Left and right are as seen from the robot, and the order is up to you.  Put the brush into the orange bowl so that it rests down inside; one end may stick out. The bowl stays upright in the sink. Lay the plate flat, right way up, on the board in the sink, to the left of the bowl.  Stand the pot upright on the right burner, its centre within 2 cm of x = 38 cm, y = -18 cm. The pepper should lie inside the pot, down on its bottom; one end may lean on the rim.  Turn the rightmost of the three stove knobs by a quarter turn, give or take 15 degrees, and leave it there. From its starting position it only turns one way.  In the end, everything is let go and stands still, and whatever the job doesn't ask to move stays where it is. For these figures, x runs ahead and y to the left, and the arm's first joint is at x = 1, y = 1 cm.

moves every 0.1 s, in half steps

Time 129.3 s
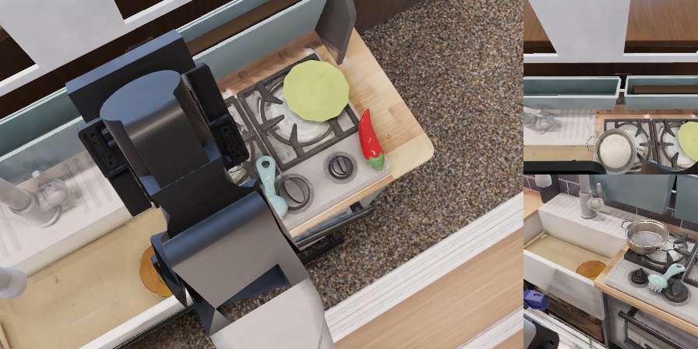C575 R483640294464569563587501550072

R523512512496506505500
R546526525489512509500
R565540535485518513493
R570554534481518515493
R557566528477512515500
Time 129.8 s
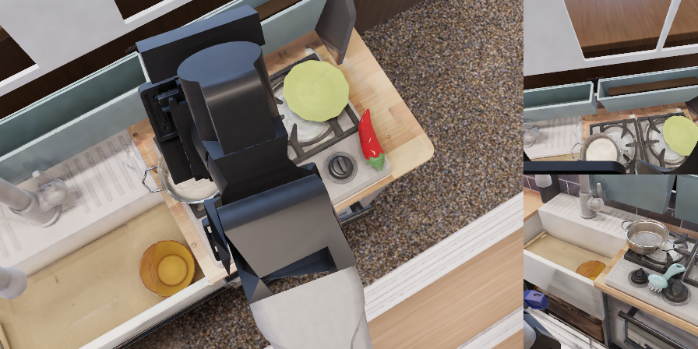C575 R494640301467567566592508538063

R552580524472510516496
R553584525470510517494
R551584522472510516500
R554580523472512516500
R555578524473512517493
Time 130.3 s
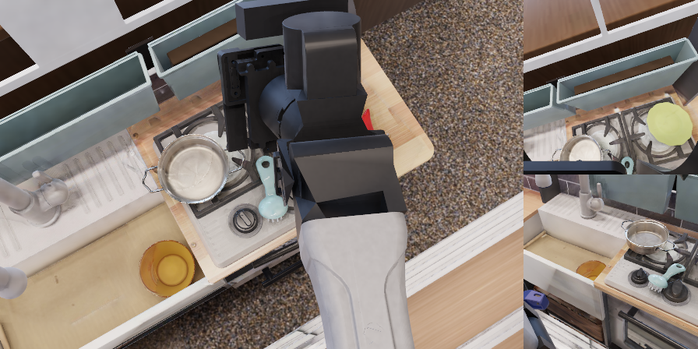C575 R507649308468572562595521525058

R555576524473512517494
R558572525474512519494
R557564528477512520500
R554554531481512520500
R555548538481514520496
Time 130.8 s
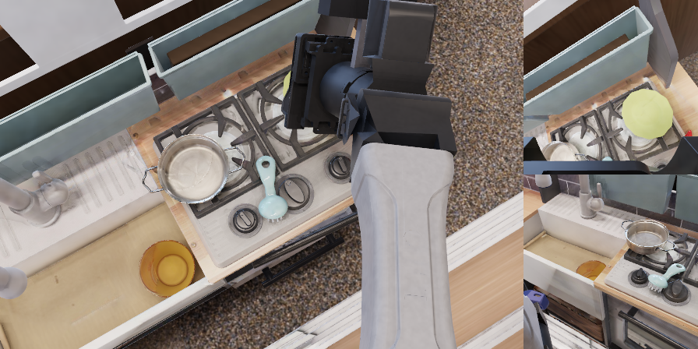C575 R521660313468577555594533508047

R557546537481514520500
R556546535481514520500
R557552528479516521496
R551554522477516520500
R543552515477514520500
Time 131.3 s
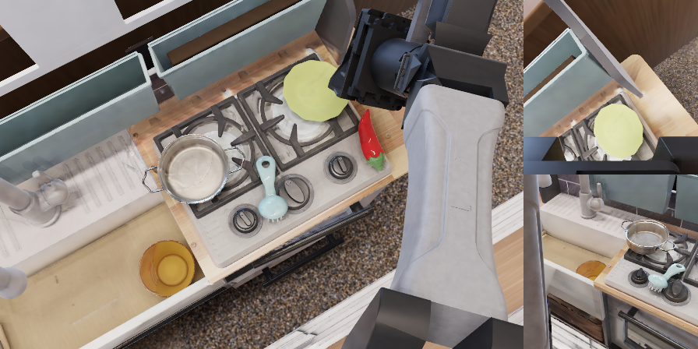C575 R534666323468577555591541496032

R533546507477512520507
R519548496478510517500
R510548490479508516500
R504550486481506515500
R502548487483506514500
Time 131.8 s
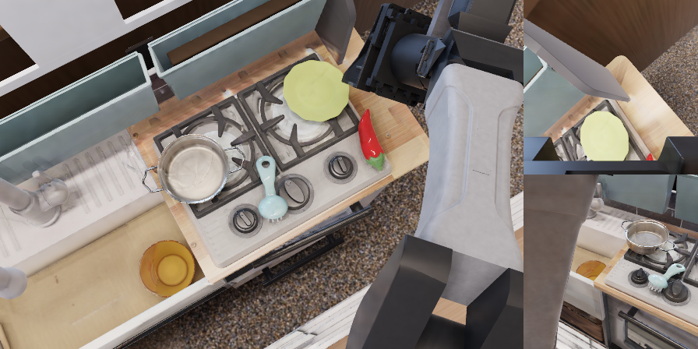C575 R538671326466578552589545490035

R505546488484506512500
R504544491485506511500
R505544493485506511500
R508544493487506510500
R506540494490506510500
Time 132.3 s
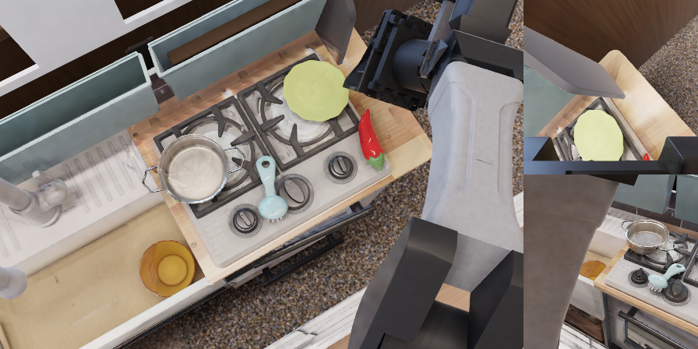C575 R539675325466580550588546487035

R504532495491504509500
R503528496491504509500
R501528493491504508500
R501528493491504508500
R501526493491504508500
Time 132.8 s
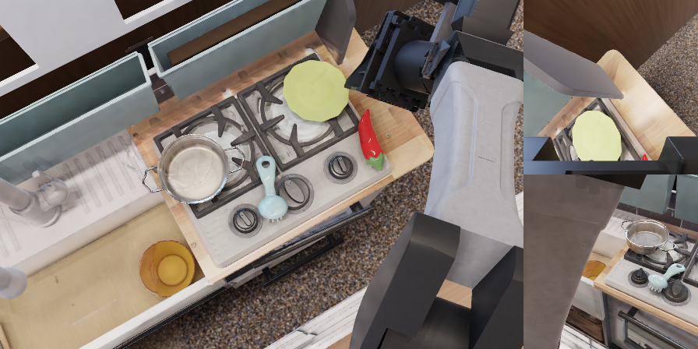C575 R540676325465579550587547486035

R502524495492502507500
R500516496495502503500
R498506497
R496500497
hold
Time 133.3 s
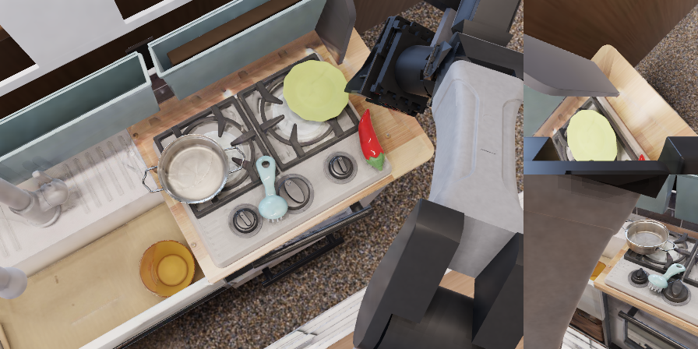C575 R540678325464580548586548483035

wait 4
R491516508501492502500
R484530516499488503500
R484538520499486503500
R479540523499484503500
R478526526504484500500
R480512530508484498500
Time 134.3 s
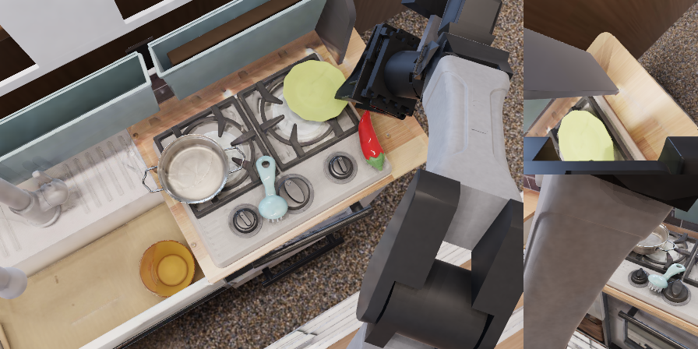C575 R537686326460581543585550485035

R484504529510486497500
R487504526508488498500
R484506520506488499500
R483508519506488499500
R480508518506488499500
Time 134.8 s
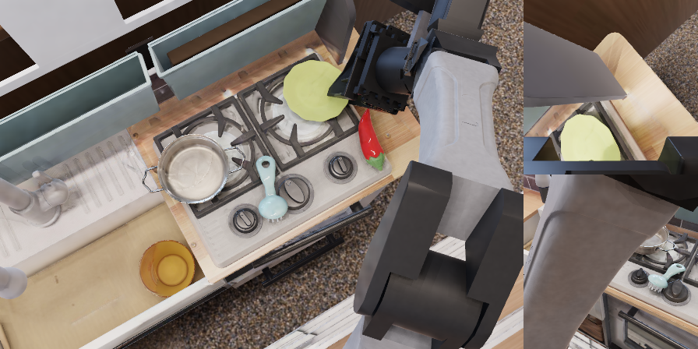C575 R535687327458580543586551489035

R482506517506490499500
R486504517506492499500
R491504512503492498500
R494506510503494498500
R493506508502494499500
R493506508502494499500
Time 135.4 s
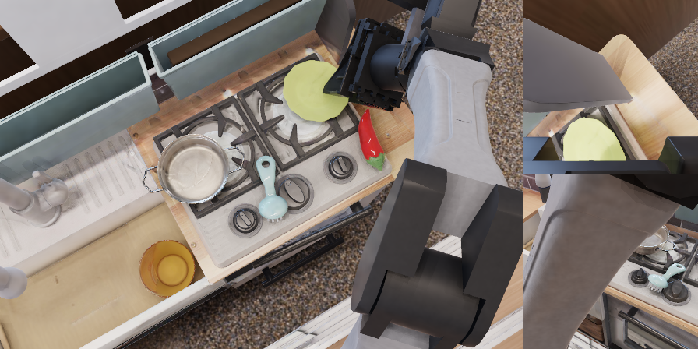C575 R533687328457580543586551491035

R495504507
R498500508
R499494507
R500494504
hold
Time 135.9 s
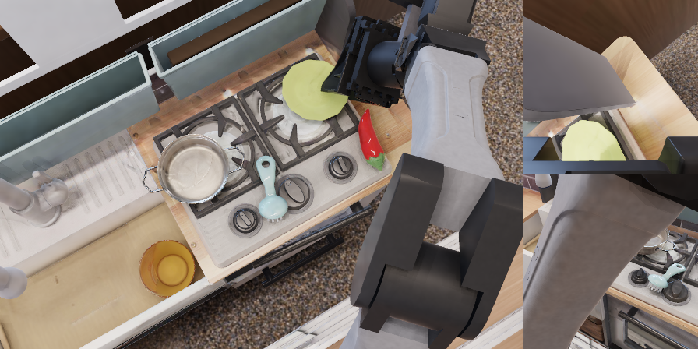C575 R533688330457579543586550494035

hold
hold
R499500498500500500466
R499500498500500500466
R499478498500500500478
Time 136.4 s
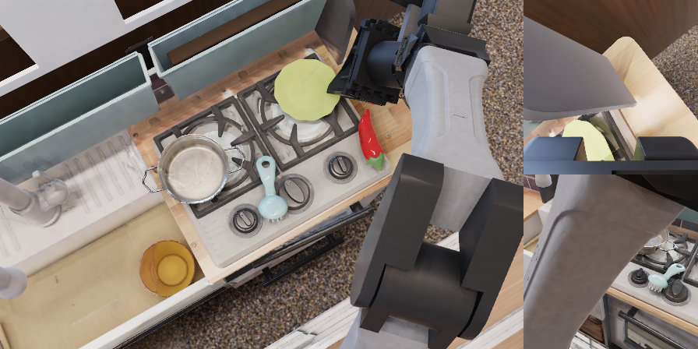C575 R533687330456579543586551494011

R502456499500500500491
R510430490499500498491
R518414479497502499492
R523400460495502498494
R526384444
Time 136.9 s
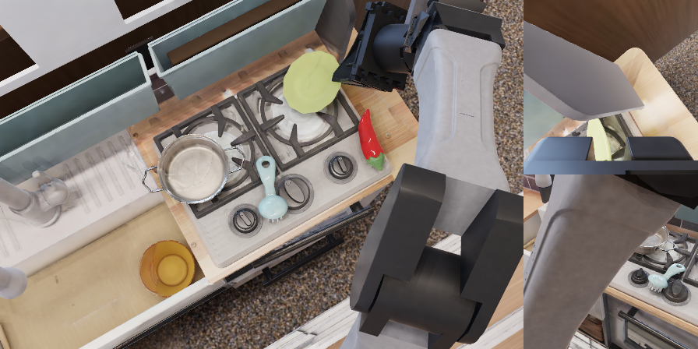C575 R533678330455579542586551496003

R525404451
R521432460
R510462469
R505480472
R505480476
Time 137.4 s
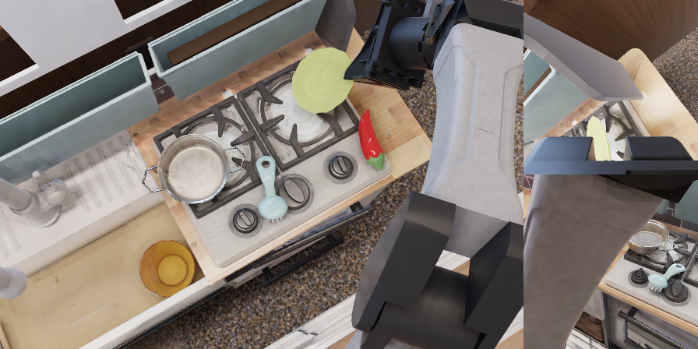C575 R535670327456579542586551495003

R507480480
R507480484
R508482489
R503488494
R500498496
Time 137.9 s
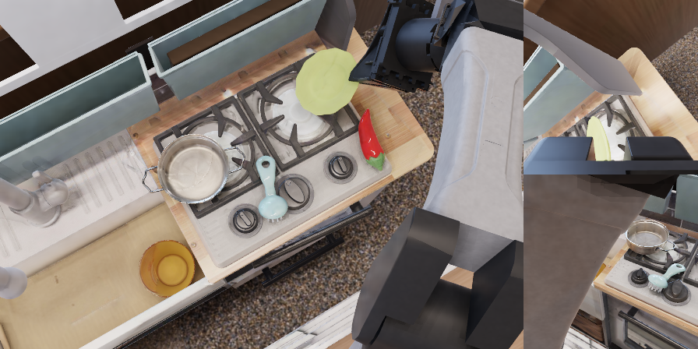C575 R536666325457579543586550494003

R498506497
R499508498
R499508498
R499508498
R499508498
R499508498
R499508498
R499508498
R500506500
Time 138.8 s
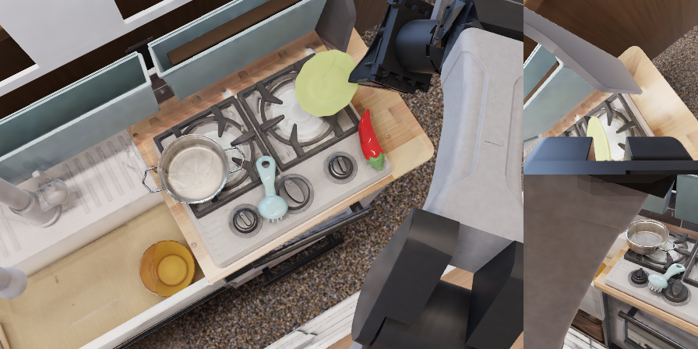C575 R536666325456579543586551494003

R500504500
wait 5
R477500483501492502498
R453498465501486502498
R446492461504484503498
R435472461510480501498
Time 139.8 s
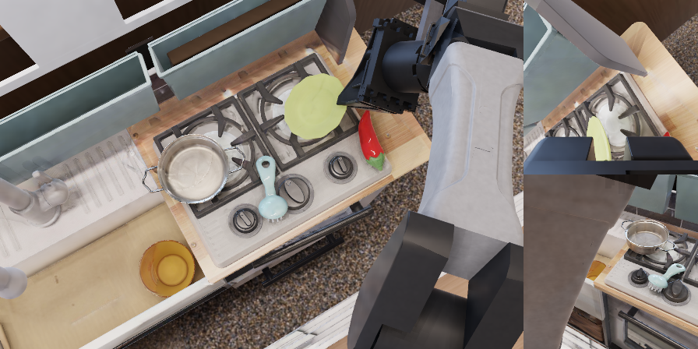C575 R532670318453581536585552494003

R429458464517476502498
R424458455515474503498
R442466470515480503498
R443472468514480504498
R439476461512480505498
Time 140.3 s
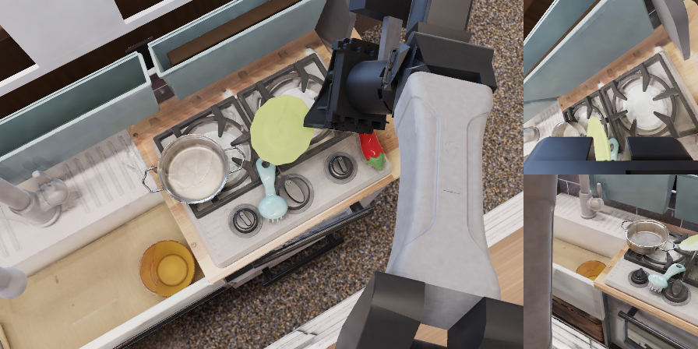C575 R520667309447579532584554507003

R427476451512476505498
R440474467512480505498
R439474470514480504498
R438478466512480505498
R426482454510478506498
